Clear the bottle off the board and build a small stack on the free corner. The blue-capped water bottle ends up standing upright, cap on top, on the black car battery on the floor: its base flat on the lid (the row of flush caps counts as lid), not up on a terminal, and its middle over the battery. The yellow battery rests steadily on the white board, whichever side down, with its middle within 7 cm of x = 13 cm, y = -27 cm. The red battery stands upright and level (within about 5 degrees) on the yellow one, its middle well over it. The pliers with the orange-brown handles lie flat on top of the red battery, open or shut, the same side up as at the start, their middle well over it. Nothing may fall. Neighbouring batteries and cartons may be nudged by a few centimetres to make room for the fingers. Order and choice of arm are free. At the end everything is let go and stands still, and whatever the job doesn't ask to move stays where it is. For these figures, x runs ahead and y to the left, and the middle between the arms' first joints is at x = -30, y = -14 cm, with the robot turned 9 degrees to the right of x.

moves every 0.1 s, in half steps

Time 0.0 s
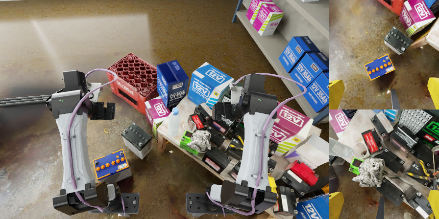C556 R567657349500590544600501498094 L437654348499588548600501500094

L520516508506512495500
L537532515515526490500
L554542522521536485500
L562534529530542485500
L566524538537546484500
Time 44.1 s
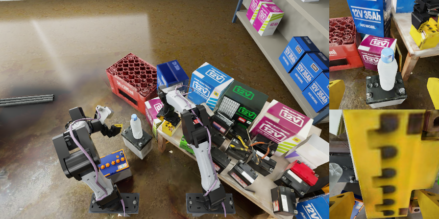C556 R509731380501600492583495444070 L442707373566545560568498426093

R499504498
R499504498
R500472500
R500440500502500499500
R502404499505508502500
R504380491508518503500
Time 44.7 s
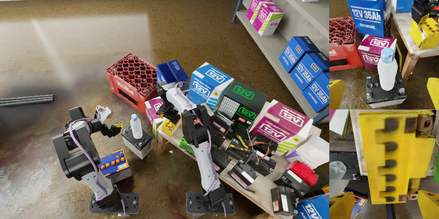C556 R509725381500600493582496443070 L442707373566545560568498426093

R510354484514528506500
R510328484523538511500
R526328480526544511500
R542342476526550511500
R562384471518548509500
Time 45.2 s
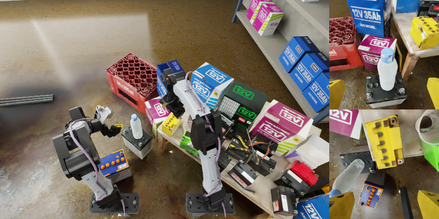C556 R513697379494600507567509427070 L442707373566545560568498426093

R574422465510546506500
R575452462505540504500
R576470464504536503500
R578476463503532501500
R581476465504530500500
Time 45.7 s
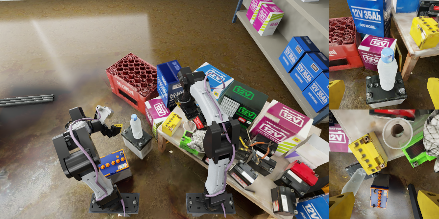C556 R529689371495600508547509412070 L442707373566545560568498426093

R554478479507522501500
R557482480507520501500
R562486477506520499500
R577488470504524498500
R561486478506520499500
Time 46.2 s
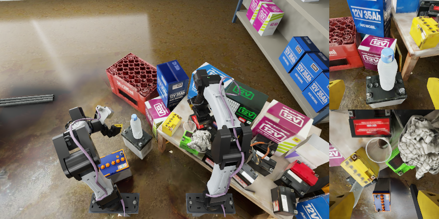C556 R542688367496600507534508406070 L442707373566545560568498426093

R558486477508518498500
R562488473505520497500
R577490470505522497500
R563490479505518497500
R562490475505518497500
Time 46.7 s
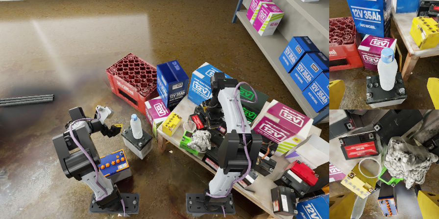C556 R556687362497600507519507402070 L442707373566545560568498426093

R562492471504516495500
R576492464504520495500
R560490472506514495500
R562490471506514495500
R562494468504514494500
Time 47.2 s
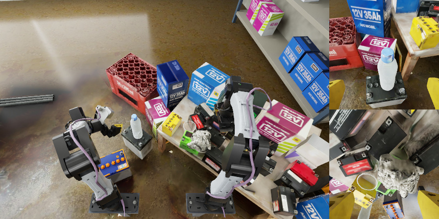C556 R568687357499600507506507400070 L442707373566545560568498426093

R575496462504518494500
R562494471504514494500
R559494470504514494500
R561494466504514494500
R573494458504518494500
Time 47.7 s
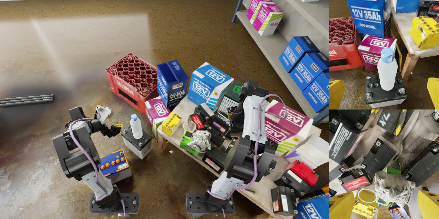C556 R581687351500600506492506400070 L442707373566545560568498426093

R559494466504514494500
R555494467504512494500
R560496463502514495500
R570498457502516495500
R556498465502514495500
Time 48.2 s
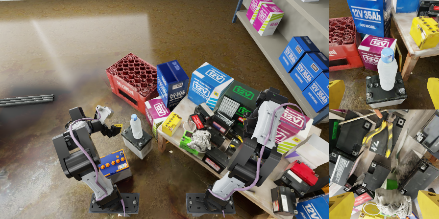C556 R595687344501600506477506403070 L442707373566545560568498426093

R553498467502512495500
R559500466500514496500
R571502459500518496500
R558500468500514496500
R558502473500512496500
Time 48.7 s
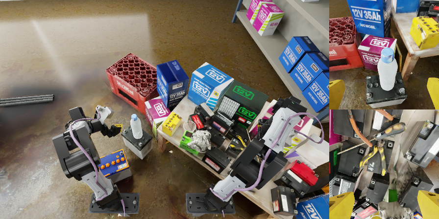C556 R607688336502600505465506407070 L442707373566545560568498426093

R562502471500512496500
R574504465500516496500
R559502470500514496500
R557504471500512496500
R562502468502514495500
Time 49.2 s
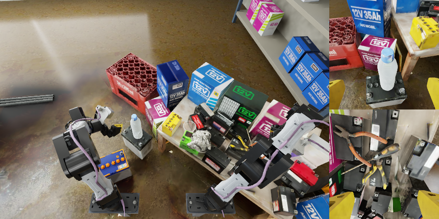C556 R618688329503600505454506411070 L442707373566545560568498426093

R577504461502518495500
R561504469502514495500
R560504472502514495500
R563502470502514495500
R578502465504518494500
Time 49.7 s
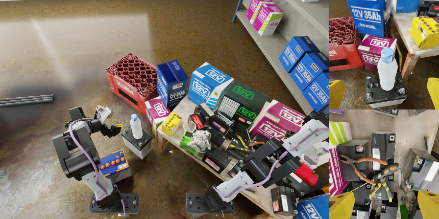C556 R631689322505600505443506418070 L442707373566545560568498426093

R561504469502514495500
R557508471502514495500
R562508473502516495500
R579508466504520494500
R562508473502516495500
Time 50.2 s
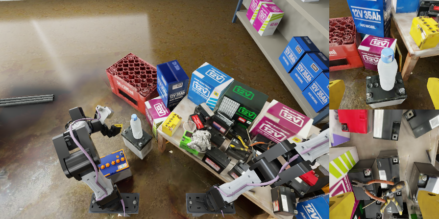C556 R644691314506600505433508427070 L442707373566545560568498426093

R559518479501516497500
R564524490501516497500
R576530491503520496500
R571548502500516500500
R563558513501512502500
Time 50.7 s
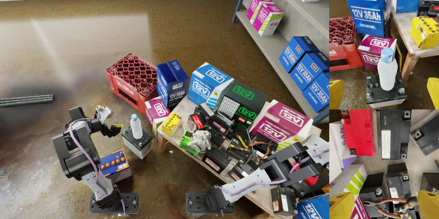C556 R656697311506600504426507434070 L442707373566545560568498426093

R560562530500506500500
R553568538500504500500
R544564543500502500500
R535558543
R529544539
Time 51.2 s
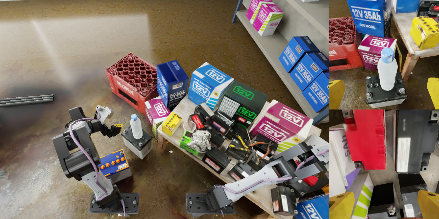C556 R664710316502600503424503435070 L442707373566545560568498426093

R522538529501502497500
R520532521
R516532519499502498500
R514530518
R514528518
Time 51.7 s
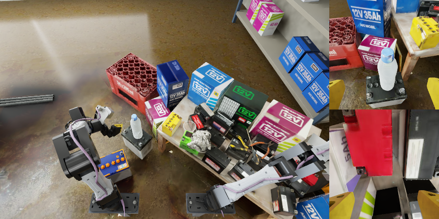C556 R666716318501600503423502436070 L442707373566545560568498426093

R511526517499500498500
R513524516
R512524514499500498500
R510520515
R509514513
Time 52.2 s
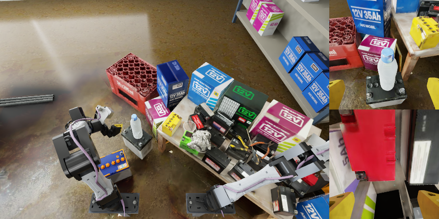C556 R667719318499600502423501436070 L442707373566545560568498426093

R506510512
R506508512
R506508512
R506508512
R506506512
R506508512
R506508512
R506508512
R506508512
R506508512
R506508512
R506508512
R505506511
R503504505
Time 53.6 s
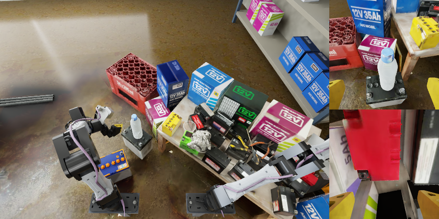C556 R667720320500600503424502435070 L442707373566545560568498426093

hold
R503500496
hold
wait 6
R501516497500498500488
R500530500499496498488
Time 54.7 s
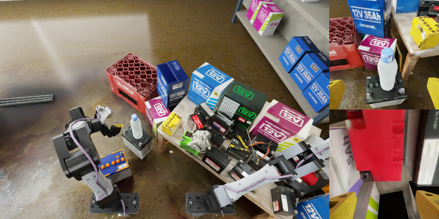C556 R668721320501600502424503435062 L442707373566545560568498426093

R497528499500496500494
R497526499
R503518501
R501522502
R498516501
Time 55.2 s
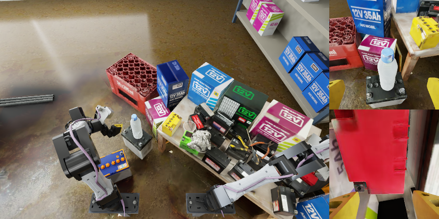C556 R668727320501600502424503435059 L442707373566545560568498426093

R498512501
R497514499
R495518498
R495520498
R495520498
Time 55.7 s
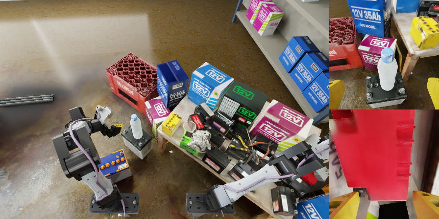C556 R668729320502600503424504435059 L442707373566545560568498426093

R495516498
R493512499
R493508499
R492508497
R490508498497496504500
R490508498497496504500
R490508498497496504500
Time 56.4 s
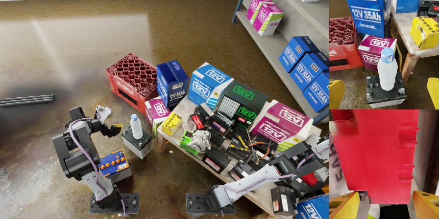C556 R669730320503600503424504435059 L442707373566545560568498426093

R490508498498496505500
R490508498498496505500
R490508498500496504500
R490508498
R490508498
R490508498
R495506498499498503466
R499504498500500500466
R499506498500502500481
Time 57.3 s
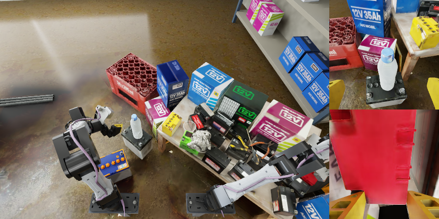C556 R668729320503600503424504435045 L442707373566545560568498426093

R502506499500502500481
R502506499500502500481
R502506499
R502506499
R502504499
R502504499
R502504499
R502504499
R502504499
R502504499
R502504499
R502504499
R476506519505498509490
R451508536509496518490
R430508551514494524490
R408510553513494529490
R389512559512492537490
R374514557509492540490
R365514553507494544490
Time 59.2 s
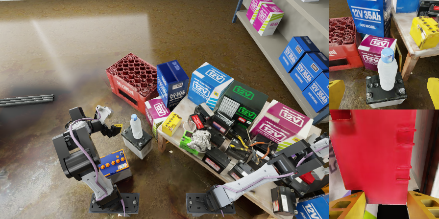C556 R666730322504600503424505435045 L442707373566545560568498426093

R500500500500500500490
R500500500500500500490
R505500502
R500500509
R503500505
R478502523507496510490
R451506541513494520490
R436506551514492527490
R415510552513492534490
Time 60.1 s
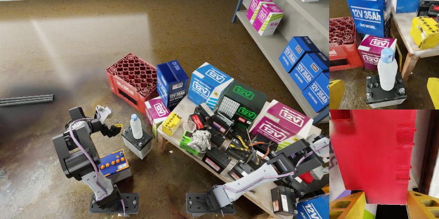C556 R665730322504600503424505435045 L442707373566545560568498426093

R391512555511492539490
R375514550508492543490
R360514547506490546490
R500500500500500500490
R500500500500500500490
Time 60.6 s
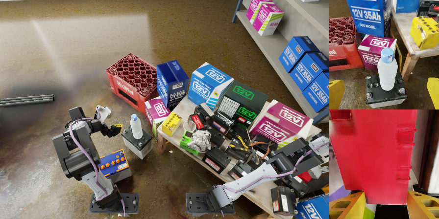C556 R663730324503600503423505436045 L442707373566545560568498426093

hold
R503500496
R475504517505496509490
R450506534510494520490
R437508543513492525490
R417510540509492531490
R396512542508492538490
R380514538506492542490
R367514534503492546490
R500500500500500500490
R500500500500500500490
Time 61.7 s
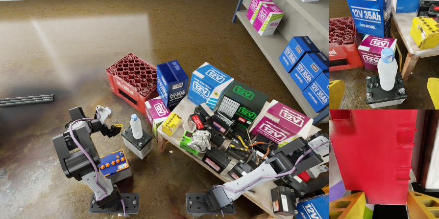C556 R662730324504600503424505436045 L442707373566545560568498426093

R511498504
R509500509
R508498507
R505500506
R505500509
